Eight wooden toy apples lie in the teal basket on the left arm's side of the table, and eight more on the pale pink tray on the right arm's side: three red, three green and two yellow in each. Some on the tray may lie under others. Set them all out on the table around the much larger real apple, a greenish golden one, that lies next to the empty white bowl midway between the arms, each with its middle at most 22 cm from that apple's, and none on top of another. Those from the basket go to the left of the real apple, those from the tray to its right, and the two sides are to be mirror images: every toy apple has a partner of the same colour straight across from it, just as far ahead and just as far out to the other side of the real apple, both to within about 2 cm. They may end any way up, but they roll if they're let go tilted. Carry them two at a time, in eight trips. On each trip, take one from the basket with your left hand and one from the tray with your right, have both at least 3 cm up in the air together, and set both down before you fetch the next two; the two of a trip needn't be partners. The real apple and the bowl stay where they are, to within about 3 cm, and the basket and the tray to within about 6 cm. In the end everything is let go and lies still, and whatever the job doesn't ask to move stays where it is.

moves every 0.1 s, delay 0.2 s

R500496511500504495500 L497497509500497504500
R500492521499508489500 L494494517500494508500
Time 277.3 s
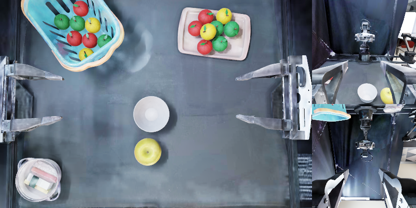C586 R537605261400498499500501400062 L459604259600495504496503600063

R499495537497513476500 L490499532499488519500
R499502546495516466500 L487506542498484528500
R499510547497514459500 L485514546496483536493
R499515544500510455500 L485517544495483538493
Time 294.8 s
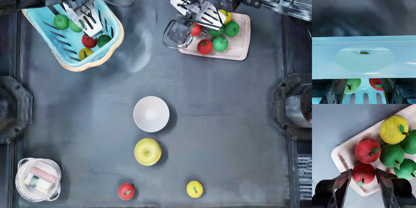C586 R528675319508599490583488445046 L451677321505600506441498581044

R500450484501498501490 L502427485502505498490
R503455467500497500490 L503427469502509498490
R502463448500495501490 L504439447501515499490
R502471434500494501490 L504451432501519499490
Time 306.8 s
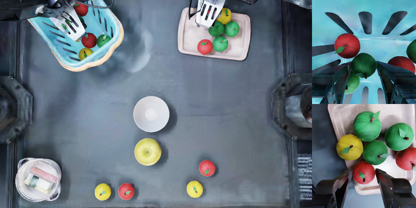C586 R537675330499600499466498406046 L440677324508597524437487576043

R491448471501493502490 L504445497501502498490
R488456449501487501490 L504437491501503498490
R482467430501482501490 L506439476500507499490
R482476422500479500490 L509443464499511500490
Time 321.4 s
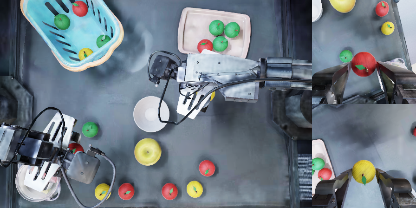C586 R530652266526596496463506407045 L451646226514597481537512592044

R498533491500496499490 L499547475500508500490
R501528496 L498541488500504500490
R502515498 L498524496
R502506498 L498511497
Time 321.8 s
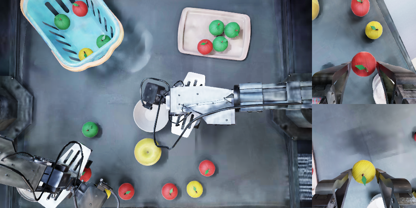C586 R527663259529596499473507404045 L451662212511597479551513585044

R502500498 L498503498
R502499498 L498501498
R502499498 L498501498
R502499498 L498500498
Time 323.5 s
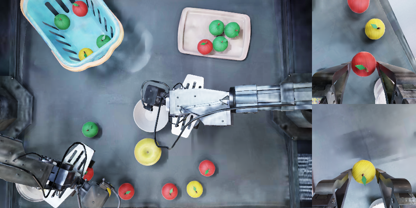C586 R528668259529596499474507404045 L450669211510597479552513584044

R500522500 L500521500
R500518500 L499517500
R500512500 L500510500
R500506500 L499505500
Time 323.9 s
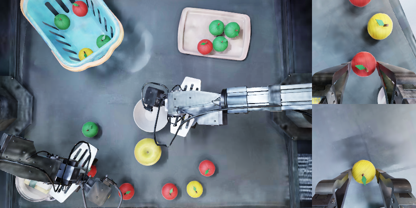C586 R528675259529596499474507404045 L450677211510597479552513584044

R500503500501500500517 L499502500500499500519
R501502500501500500517 L499501500500500500519
R501502500500500500513 L499501500500500500514
hold
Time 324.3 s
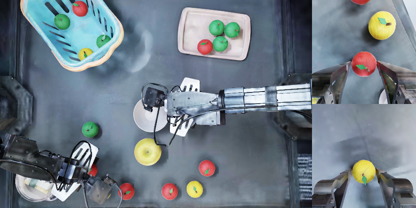C586 R527677259529596499474507404054 L450678211511597479552513584054

hold
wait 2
R496493501500500501500 L501485501500499499500
R491484501500500503500 L503470503499498498500
R489477501 L503451514498492497500
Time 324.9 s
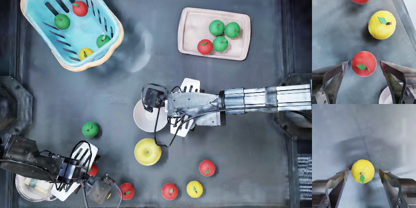C586 R528677258529596499475507404061 L450678211510597479552513584062

R486471501500500503500 L503440524498485496500
R490466503 L499445545499470496500
R493463505 L496454559500460496500
R503463513501500503500 L494466565501453496500
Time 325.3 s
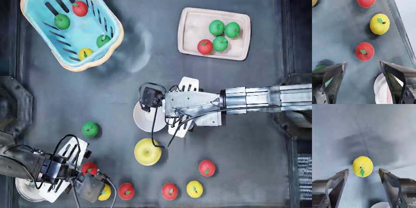C586 R526672258529596499475507404061 L448664217514597480542513590062

R510465521502500503500 L493473563501451497500
R515469531502499504500 L493478558502451497500
R519473535502497504500 L494481556503451497500
R521477538503495505500 L496481553504452497493
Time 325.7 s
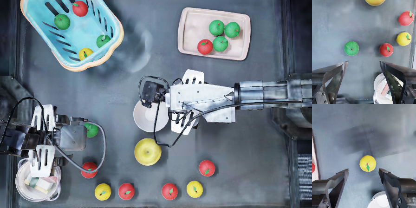C586 R527661262527596500476507403061 L446651237527596491487513598062

R521479538503494506500 L498481552504451496493
R520482538503492506500 L498483551505451498495
R521484539504492507500 L498485550505451499500
R521486540504491507500 L498485550505451500500
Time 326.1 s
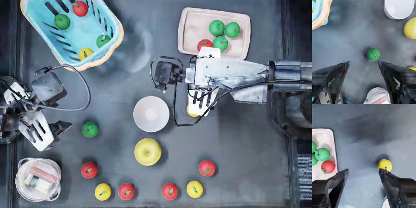C586 R534653274522598504483508402061 L443646254529595512433511573055

R521487540503491507500 L497485550505450500500
R521489540503491507500 L497485550505450501500
R522491540503491507500 L496486550506450501500
R522492540503491507500 L495487550505450503500
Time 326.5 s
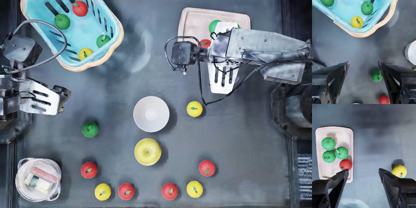C586 R541648287513599509494510401061 L441642270516594529403510521055

R522493541502492507500 L495486551505450503500
R522496541502494507500 L494487553504450503500
R523498540502496506500 L493488553504450504500
R521501538501498505500 L492489556503449504500
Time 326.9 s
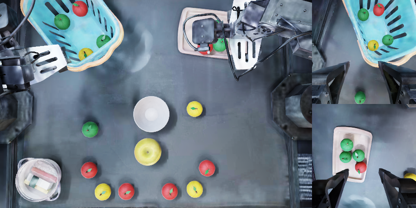C586 R548645301503599513506512401061 L438638286492593536408507462055

R520504536501500504500 L491489557503449505500
R516512529 L490492562502449504500
R512518523499502502500 L489495566502450504500
R506525513 L490509559501459503500
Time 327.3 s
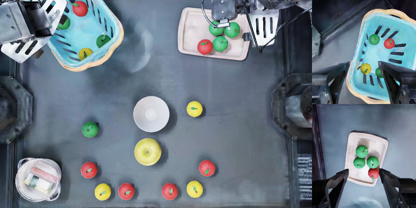C586 R555646314496599514509515401061 L435636304468591526446505416055

R502529506 L491521550501469503500
R500525502 L495530528500483502500
R500520501 L496532513500492501500
R500512501 L497520504500497501500
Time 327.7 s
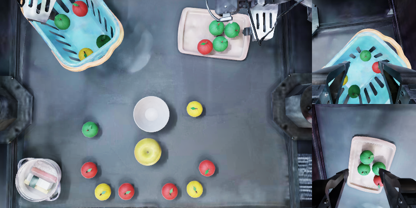C586 R557653318495599514507514401061 L431641322456589508488503401055

R500507501 L496509502
R500504501 L496501503
R500503501 L496500502
R500503501 L496499502
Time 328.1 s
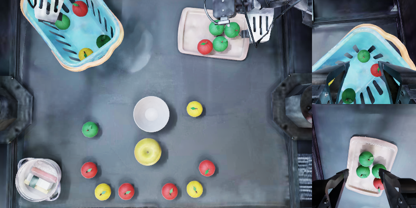C586 R557656318495599514508514401061 L431648323456589506491503400055

R500503501 L495499503
R500503501 L495499502
R500503501 L496499502
R500503501 L496498503
R500503501 L496498503
R500503501 L496498503
L496499502
L496498503
L496499502
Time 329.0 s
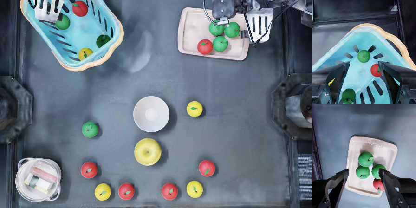C586 R557657318495599513508514401061 L431648323455589506491502400055

L496499502
R500507500 L494508503
R500514501 L493518504
R500526501 L494538504502498501500
R501534500 L495553504
R501532501 L495553503
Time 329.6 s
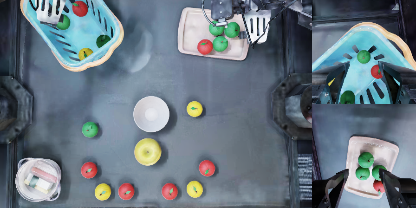C586 R557660318495599513508514401061 L431653324455589506492503400055

R501527501 L494546503
R500521502 L491533503
R501518502 L489524504
R501515502 L488517504
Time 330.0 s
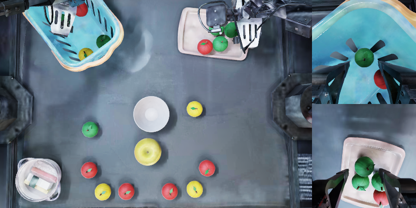C586 R556670319495599513508514401061 L430670324455589507492504400055

R502515501 L488515504
R501509501 L491509503
R501504500 L493504503
R502502499500500500468 L493502503501498502476
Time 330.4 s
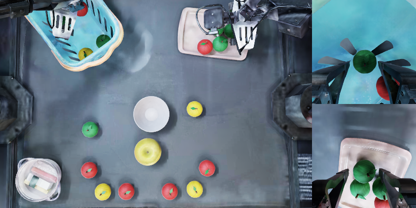C586 R556675320495599513508514401061 L428676325456589507492504400054

R502501499500500501469 L493502502500498502476
R501500499500500501481 L495500502500499501485
R501500500500500500485 L495500502500499501485
R501500499500500500485 L495500501500499501485
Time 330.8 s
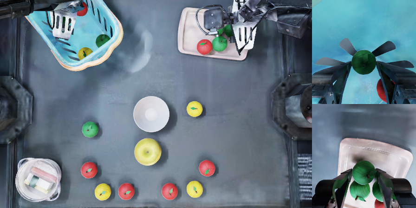C586 R556676320495599513507514401046 L428677325455589507492505400046

R501500499500500500485 L495500502
R499490502501500501490 L497486503501499500490
R497479504502500502490 L499473505502499499490
R497467504 L499452504
R497460504 L500436504
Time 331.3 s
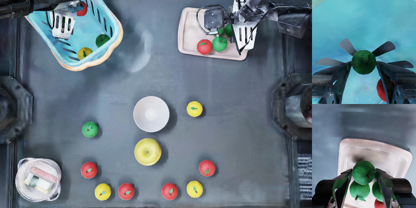C586 R556675319495599513507514401046 L427676325455589507493504400046

R496456496 L504425496502502497490
R494454489500499501490 L505420488501505497490
R488459473498498500490 L512432467500518497490
R481464459496498500490 L518447447499529498490
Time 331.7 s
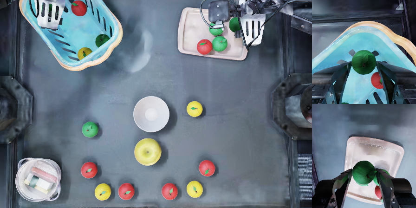C586 R557663319494599514507514401046 L426656324455589508492505400046

R477471448495499499490 L524465433499540497490
R477475445494501499490 L523479428498546498490
R478482443492502498490 L522488431498549498490
R478487443491504497490 L522493434498550498490
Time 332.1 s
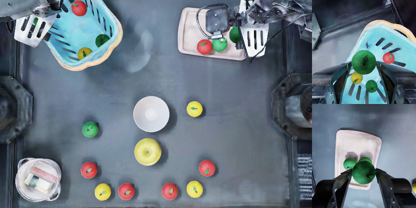C586 R552653305496600508507508401046 L433640307463590521457503410046

R478489443490505497490 L522496437497550498490
R477489442490506497490 L522498438497550499490
R477491442489507497490 L522500439497550499490
R477492440489507498490 L521501438496550500490
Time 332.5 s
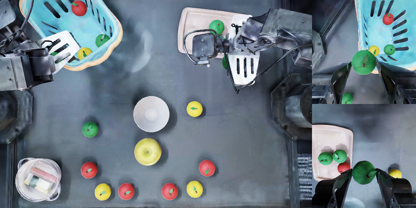C586 R546649285501600497500497400046 L442638284482592535413502451046

R478494440489507498490 L523503436496550501490
R478495440489508499490 L526503433497550501490
R477497440489508499490 L526505429497550502490
R477498441489507499490 L527505426497550502490
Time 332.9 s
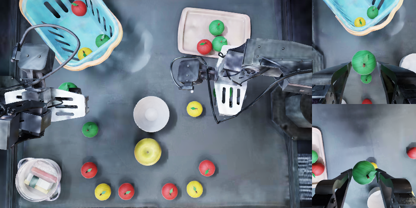C586 R539648265504599484488485402046 L450639262503594534401500511046

R477501440490506500490 L529506422497548502490
R477504440491505501490 L530508420497546501490
R478510443493503501490 L529514421498539501490
R480515448494501501490 L528520423498534501490
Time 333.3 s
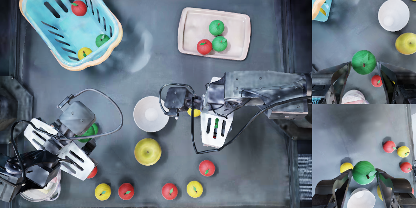C586 R533650245505596472478474406046 L459643238516595525425496566046

R487525464496500501490 L520536443499523500490
R494533477 L513550463499514500490
R498532489 L507547481499507499490
R500527495 L503542492500503499490
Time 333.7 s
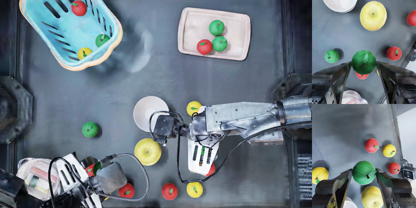C586 R528657230504594466475468409046 L467654216521596517453495588046

R501514496 L502523496
R502506497 L501509496
R502500497 L501500496
R502499497 L500498496
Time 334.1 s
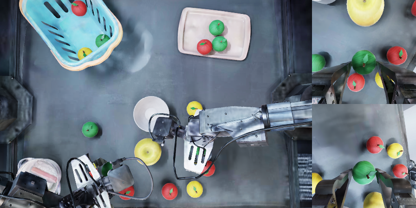C586 R527666229504594466474468409046 L468667214522596516456495590046

R502498497 L500498496
R502499497 L500498496
R501499497 L500498496
R501498497 L500498497
R502498497 L500498497
R502498497 L500498497
R502498497 L500498498
R501498497 L500498498
R501498497 L500498498
R502498497 L500498498
R502499498 L500498498
R501498498 L500498499
R501498498 L501498498
R501498498 L500498499
R501498498 L500498498
R501498498
R501499498 L501498499
hold
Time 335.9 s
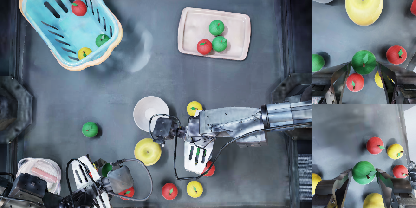C586 R527666229504594466475468409046 L468667213522596516457495590046

L501498499
L501498499
L501498499
R500509500 L500508499
R500520500 L499519498
R499526500 L499525499
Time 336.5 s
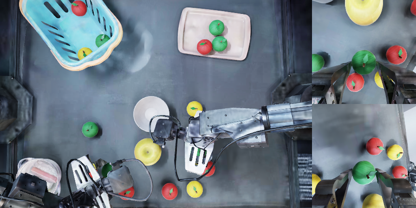C586 R528666228504594466475467409046 L468667213522596516457495590046

R500527500 L498526500
R500523500 L498522500
R500520500 L498519500
R500513500 L498513501
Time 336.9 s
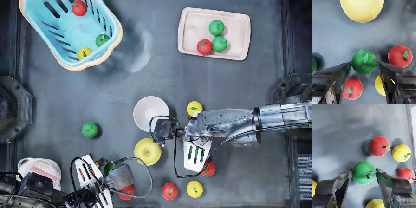C586 R527673228503594465476467409046 L468674212523596515457496590046

R501508500 L499507500
R501504500500500498517 L499503501500501501517
R502504500500500498517 L499502501500501501517
R501503500500500499513 L498502501500500501513
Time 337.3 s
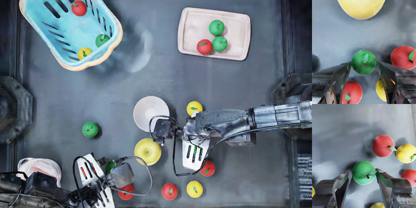C586 R527677228503594465476467409047 L468677212523596515457496590047

R499502500 L498502501
R500502500 L498502501
R500502500 L499502501
R500502500 L499502501
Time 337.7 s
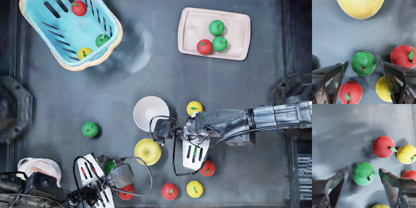C586 R528677228504594465476467409061 L468677212523596515458496590061

R496490503500501501500 L498486498499500499500
R493479506500502502500 L498470494498501498500
R493462512500504503500 L495450503499500498500
R494452518500506503500 L494439512
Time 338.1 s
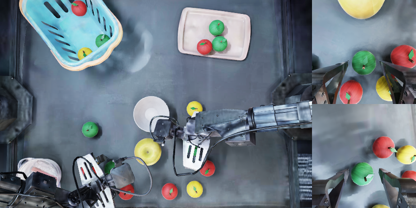C586 R528676228504594465476467409061 L468676212523596515457496590061

R501453534502509501500 L490442537501495498500
R508458546503512500500 L488450558502490498500
R510464557505515500500 L487462575504486498500
R511468561506516500500 L486469580505485498500
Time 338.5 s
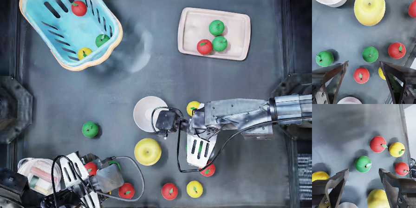C586 R528662235501594466471468410061 L464658218525596516456496590061

R512473564507516500500 L486475581507485498492
R511475566508517500500 L485478581507484498492
R512479567508518499500 L485483582508483499495
R512480567509518499500 L484486583508482499500
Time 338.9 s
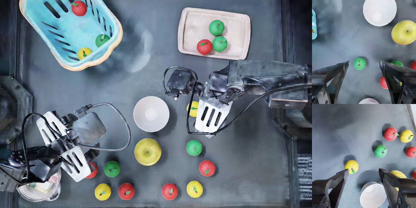C586 R532651255495596473457473414061 L459646245524594526441493580057

R512483568509519498500 L484489584508482500500
R512484569509519498500 L483491584509482500500
R513488570508519497500 L485493584509481500500
R514492570508519496500 L487495584509482500500
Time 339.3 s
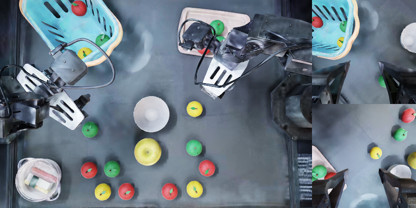C586 R537645277493598483440483422061 L453640273519590539426488566054

R514496570507518496500 L487500584508483501500
R514498570507518496500 L487502585507483501500
R514504568506517496500 L488507584507484501500
R513509566505517497500 L488513584506485501500
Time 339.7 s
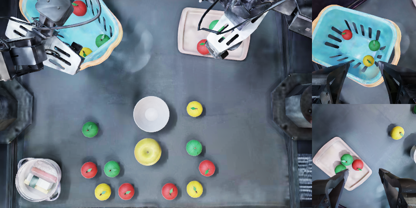C586 R542643300494600493425491435061 L447639301509586550414482547054

R511523549503513497500 L489530567504489501500
R509535533502509498500 L489544552503492501500
R504536517501505499500 L494547529502496501500
R503533508501503499500 L496545513
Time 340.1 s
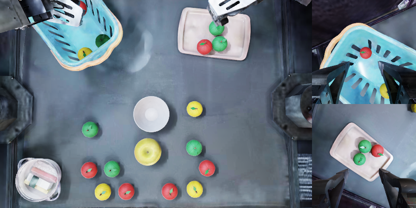C586 R546648319497600499415497447061 L442646327499583556407478531054

R503520505 L497528504
R503510504 L497514502
R503504503 L497506502
R503503503 L496505502
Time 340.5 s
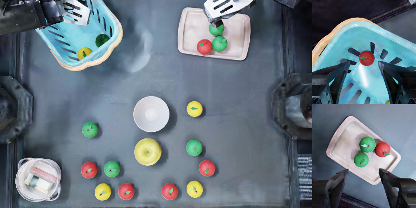C586 R546656321497600500414498448061 L441658332498582557407477529054

R503503503 L497503501
R502503503 L497502502
R502503503 L497502502
R502503503 L497502502
R503503503 L497502501
R503502503 L497502501
R502502503 L498502501
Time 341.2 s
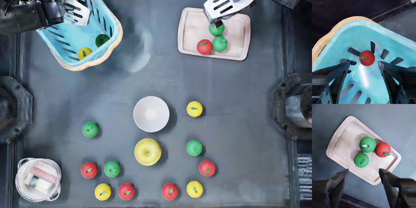C586 R546657321498600500414498449061 L441659332497582557407477529054

R502502503
R502502503
R502501503
R502501503
R502500503
R501500502
R501500502
R501500502
R501500502
R501500502
R501500502
hold
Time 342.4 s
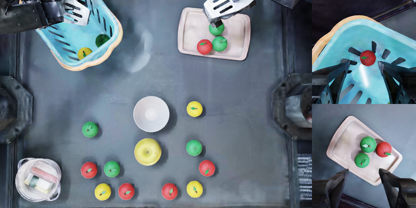C586 R546657321498600500414498450061 L440659332497582557407477528054

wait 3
R500510501500499500500 L500510500501499499500
R499521501500497501500 L499520500501498499500
R500533501500496501500 L500531501502498498500
R501540499500495500500 L500538502503498498500
R502536499500496500500 L503531507
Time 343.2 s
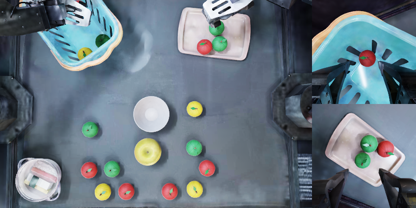C586 R546661322498600500414498449061 L440663333497582558406478525054

R502528498 L504521510502502500500
R501522498 L503515511
R502520497 L502512512
R502513497 L502507508
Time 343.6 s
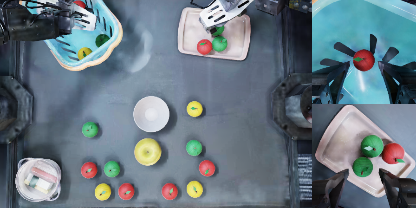C586 R546672323497600501416498447061 L441674335497580560405479523054

R501506498 L502501506
R502503498499499499468 L500499504501500499476
R502503497499499499468 L501499504500500499477
R501501497499499500480 L502499502500500499484
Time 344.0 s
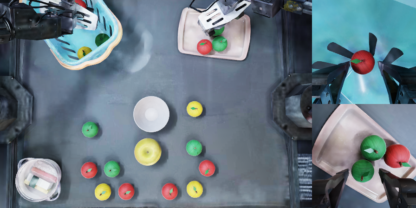C586 R546676323497600501416498447055 L441676336498580560405479524050

R501501498499499500484 L501499502500499500484
R501501497499499500484 L501498502500500500484
R501501498500499500484 L502498502
R499487499501499501490 L502485502501500499490
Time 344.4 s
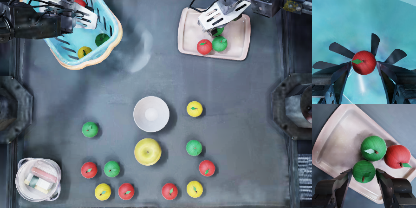C586 R546676323498600500415498447046 L441676337498580560405480524046

R497472501 L502473502
R496452498502497502490 L503450500502500498490
R495440494502495502490 L504435498502501497490
R495443469502480502490 L509429479501506497490
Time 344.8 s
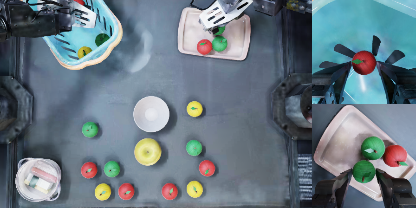C586 R547672322498600500416498447046 L440672337497580559405478524046

R494452446501465500490 L514429462501510497490
R490466434500453500490 L519442442500516498490
R491477433500449499490 L520454431500520499490
R493486438501448499490 L521467425500523499490
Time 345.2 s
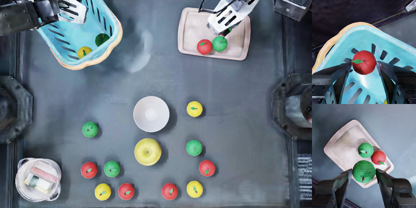C586 R545654312497600501433498426046 L442651329501580560407479530046

R493489441501448499490 L521475421499526500490
R494493444501448499490 L521483420499528500490
R495495445500448499490 L521488420500529500490
R495497445500448499490 L521495419500531500490
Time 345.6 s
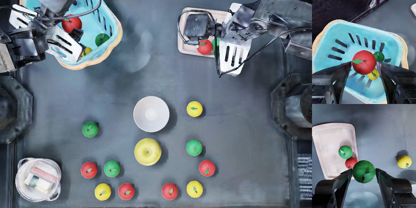C586 R541648291497600500490500400046 L450639304518580557418480554046

R495499445500448499490 L521500418501532501490
R495503444500448499490 L521508419501531501490
R495507444500448498490 L521516419501531502490
R493510441501448499490 L521527423501528502490
